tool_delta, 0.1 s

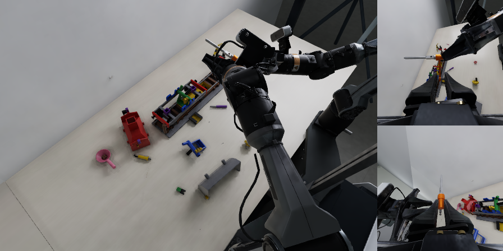R 148 450 482, -99 -10 -3, -10 80 59, 14. L 110 436 428, 7 63 78, 85 37 -38, 17. Camera 797, 0 85 52, 100 0 0

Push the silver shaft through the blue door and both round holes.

R500500500500500500486 L502499494501501500501
